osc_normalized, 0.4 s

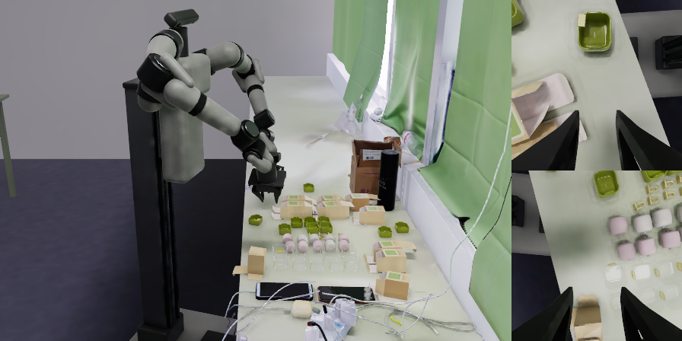R 393 -177 186, -3 39 -92, 100 8 0, 40. L 286 112 93, -3 -40 -91, -100 7 0, 30. Base. Camera 847 -1666 844, -30 89 -34, 95 32 0

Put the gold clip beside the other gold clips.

[-0.066, -0.209, 0.168, 0.035, 0.000, -0.148, 0.14, -0.027, -0.140, -0.069, 0.159, 0.004, -0.016, 0.32, 0.000, 0.000, -0.001]
